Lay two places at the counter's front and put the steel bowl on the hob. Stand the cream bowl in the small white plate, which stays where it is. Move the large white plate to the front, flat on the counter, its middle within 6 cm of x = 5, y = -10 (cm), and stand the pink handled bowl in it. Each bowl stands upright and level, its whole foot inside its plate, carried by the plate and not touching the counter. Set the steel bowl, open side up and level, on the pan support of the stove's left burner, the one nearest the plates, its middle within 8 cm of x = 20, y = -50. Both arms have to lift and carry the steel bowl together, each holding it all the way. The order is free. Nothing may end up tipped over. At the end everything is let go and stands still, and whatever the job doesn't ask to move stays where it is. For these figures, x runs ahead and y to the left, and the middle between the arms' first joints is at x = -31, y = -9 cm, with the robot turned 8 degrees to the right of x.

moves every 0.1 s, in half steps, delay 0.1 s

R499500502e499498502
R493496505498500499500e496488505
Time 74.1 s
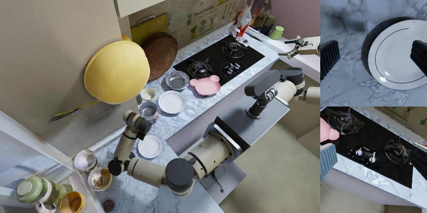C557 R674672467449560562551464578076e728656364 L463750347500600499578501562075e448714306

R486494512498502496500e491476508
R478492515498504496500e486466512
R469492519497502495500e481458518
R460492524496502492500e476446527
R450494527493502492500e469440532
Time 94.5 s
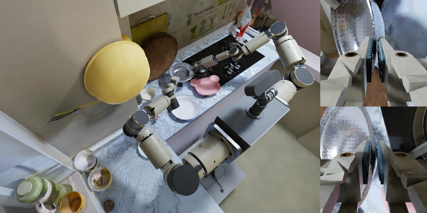C557 R556738490430568520571565528008e668652482 L530736461528559576479581445006e474676347

R520496513501502498492 L520498513502500497495
R522498515 L519498515
R522500515 L519500515504500498495
R519502515 L520500513e508522509
R519502515 L520502513502500497495
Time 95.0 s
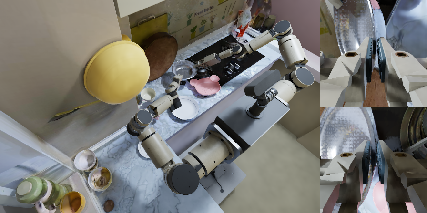C557 R561738494430568521572564528008e674651482 L535735465529556578480583447006e477679350

R522500515 L522502515504502498495
R522500515 L522502515504502498495
R522500515500502500492 L519500515
R520500513 L519500515504500498495
R520500513 L519500515
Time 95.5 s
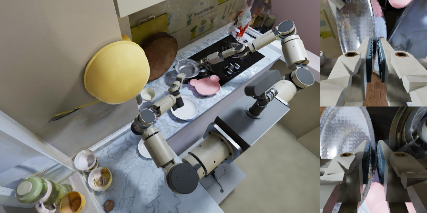C557 R567738498431569522572564527008e679651483 L540735469531553579481585451006e481684353

R522502515 L520502513502500497495
R520500516 L520500513
R520500513 L520502513504500498495
R520500513 L520500516
R522502515502502501492 L522502515501502498495
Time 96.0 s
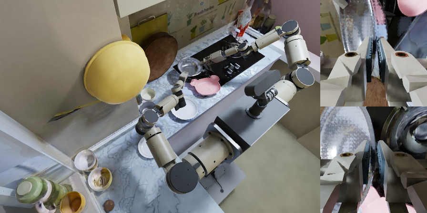C557 R573738501431569522572564527008e685652483 L546735473532550581482587454006e485689355

R522500515 L520500513504502498495
R520500513 L519500515
R519500515 L519502515504500498495
R519500515 L519500515
R520500513 L520502513504500498495
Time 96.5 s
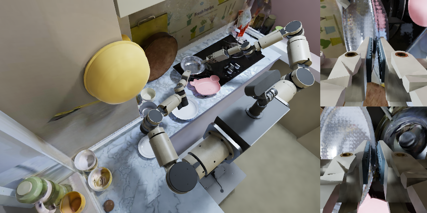C557 R578738505430568523572564526008e691652483 L551736477533546582483589457006e490692358

R520500513 L522500515
R520502513500502500492 L522502515502502497495
R520500513 L520500513
R520500513 L520500513503500500495
R522500515 L522500515506500499495
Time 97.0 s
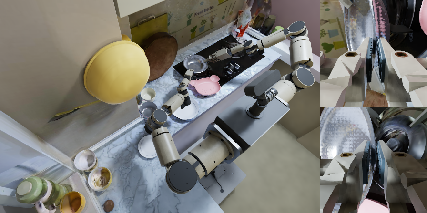C557 R584738509431568524572564525008e696653483 L557736481534543584484590460006e496695360

R520500513 L522502515
R520500513 L520502513502502497495
R520500513 L520498513
R520500513 L520500513503500500495
R520500513500502500492 L520500516506500499496
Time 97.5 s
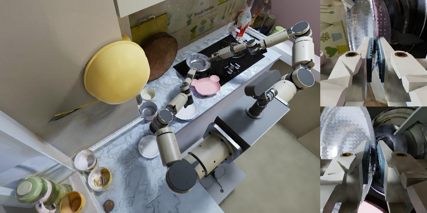C557 R590738513431568524572565525008e700653482 L562736485535540585485592463005e503698361

R520502513 L522502515
R520504513 L520504513504502498496
R520504513 L520504513
R517510511 L518512512
R514514511 L517514511
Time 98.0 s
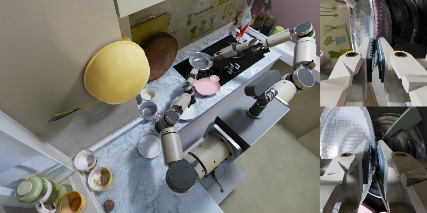C557 R595740517431568525572564524008e704653481 L567737490537536586486593466005e512700362

R511512506 L512510507
R506510502 L508508503
R503508502 L505508504e508510499
R503506502 L503506502
R502506501 L503506502
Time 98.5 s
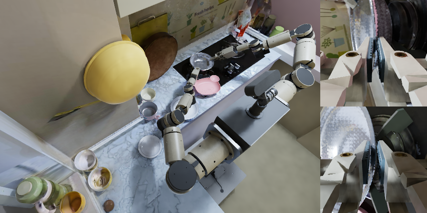C557 R598742519431568525572565524008e707656482 L570740491537536586486593467005e518700363

R502506501 L503506502
R503502500501500498517 L503504502500500500521
R501500498501500498517 L502502501501500498521
R500500500500500500514 L502500501500500500516
hold
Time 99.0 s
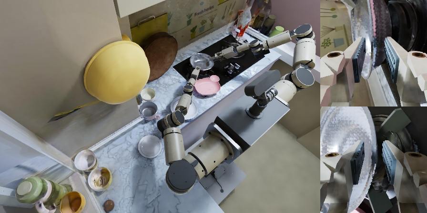C557 R598743519431568525573564524022e707656482 L570740491537536586486593467023e518702363

hold
hold
hold
R507494498 L495496491
R512486494 L491492480
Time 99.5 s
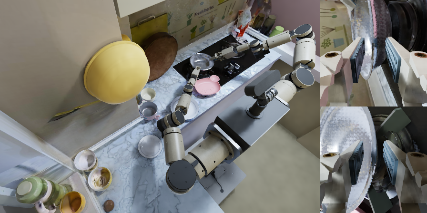C557 R598743519431568525573564524023e707656482 L570740491536536586486593467024e517702363

R515484494 L492488478
R515484494 L492486481
R512480497500500500540 L494480488500500500540
R508478499500500500540 L495476493500500500540
R506478499502500501539 L497474495501500498539
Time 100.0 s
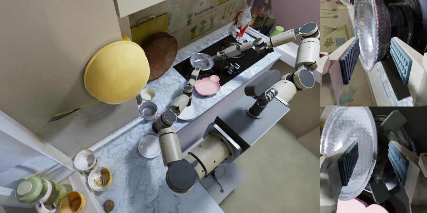C557 R602738517431568525573564524045e709651478 L568736486537536586486593467045e507700362

R503476500500500500521 L497472498501500498521
R503476500500500500508 L498472499500500500509
R502476501 L498472499
R500486500 L497482500
R500494500 L497494500
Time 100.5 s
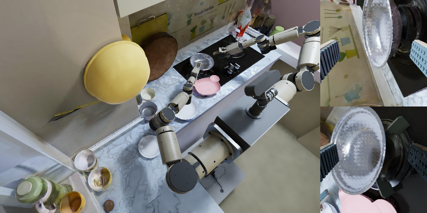C557 R603732517431568525572564525074e709646474 L568730485537536586486593467075e505693362

R500496500
R500496500
R502496501
R502494501
R500494500
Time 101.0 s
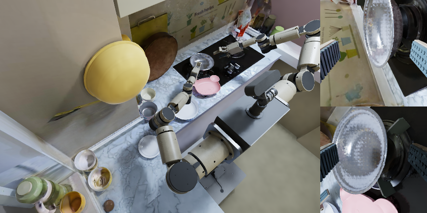C557 R603731517431568525572564525074e709645473 L568729485537536586486593467075e504693362

R500496500
R501496498
R501496498
hold
hold
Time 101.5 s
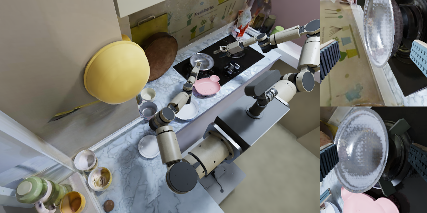C557 R603730517431568525572564525074e709644472 L568729485537536586486593467075e504693362

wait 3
L490500503498496496500e497500500
L465496505494486488500e487494497
L431494504486474479500e472484493
L400492500479462468500e460474489
L379494491476454460500e451466484
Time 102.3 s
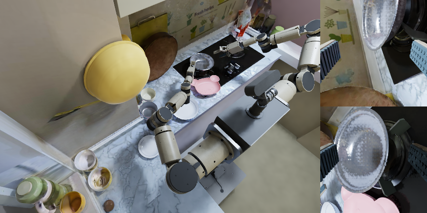C557 R603730517431568525572564525074e709643472 L556729486528539588505591458075e500690361

L365500474472448455500e442460479
L359504452469442449500e438456471
L364510430466438450500e438452466
L376516406465436451500e440450460
L391518383463438453500e438450453
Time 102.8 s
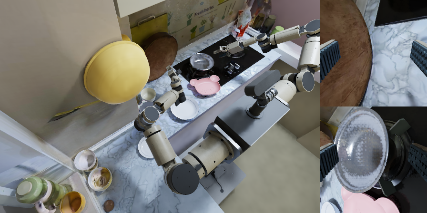C557 R603730517431568525572564525074e709643472 L518732472501559580568558456075e484679353

L408518365464440459500e442452448
L425514353465444464500e447456445
L443510350467450471500e452460444
L457506355471456479500e460466448
L468504367474462484500e467472451
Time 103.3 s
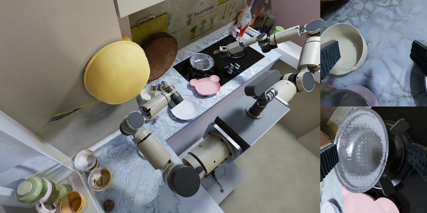C557 R603730517431568525572564525074e709643472 L496737432489585551598517491075e469667339

L477500387479470488500e476478460
L484498418485480493500e481486469
L491498454491490498500e491492483
L497498485e497496495
hold
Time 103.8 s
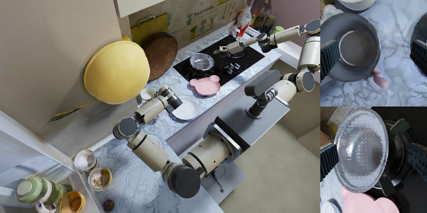C557 R603730517431568525572564525074e709643472 L492737409487593535599510510075e464663331

hold
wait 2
L502512501500500500460
L503522502500500500460
L503526500498500499466
L503526500498500499485
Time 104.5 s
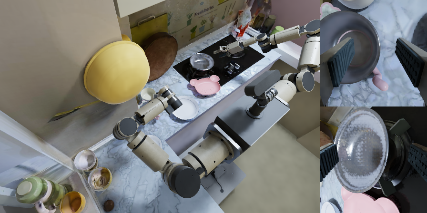C557 R603730517431568525572564525074e709643472 L492740409487593535599510510041e463664331

L502526501
L502526501
L503526500
L501526498
L501522498
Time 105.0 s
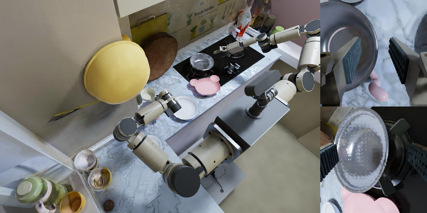C557 R603730517431568525572564525074e709643472 L492747409487593534599510510033e463667333

L500516500
L500514500
L500514500
L500508500500500500468
L501502498500500500468
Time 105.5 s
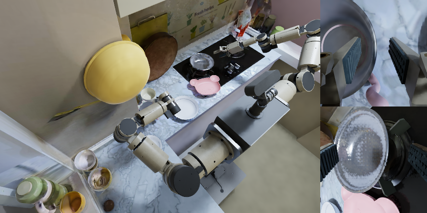C557 R603730517431568525572564525074e709643472 L492751409487593534599510510027e462670333

L500502500500500500480
hold
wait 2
L500488500
L501476498
L500474500
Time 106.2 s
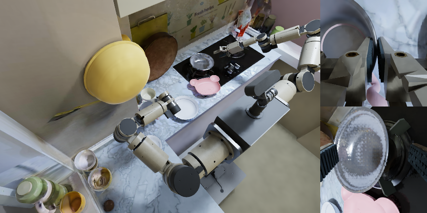C557 R603730517431568525572564525074e709643472 L492750409487593534599510510005e462669333

L499474502
L500472503
L502472501
L500472500
L499472502
